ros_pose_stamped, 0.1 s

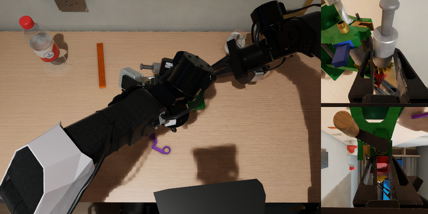R 397 -113 133, 2 80 -60, -100 2 -1, 14. L 391 9 179, 80 -6 -60, 56 -28 78, 25. Camera 100 56 683, 37 -4 -93, -12 -99 0
right_pose: {position: {x: 0.3966, y: -0.1127, z: 0.1326}, orientation: {x: -0.627, y: 0.639, z: 0.309, w: 0.321}}
right_gripper: {position: 0.0139}
left_pose: {position: {x: 0.3909, y: 0.0088, z: 0.1794}, orientation: {x: 0.723, y: 0.526, z: 0.343, w: 0.288}}
left_gripper: {position: 0.0252}

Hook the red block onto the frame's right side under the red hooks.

right_pose: {position: {x: 0.3966, y: -0.1127, z: 0.1327}, orientation: {x: -0.627, y: 0.639, z: 0.309, w: 0.321}}
right_gripper: {position: 0.0000}
left_pose: {position: {x: 0.3906, y: 0.0058, z: 0.1750}, orientation: {x: 0.724, y: 0.526, z: 0.343, w: 0.285}}
left_gripper: {position: 0.0000}
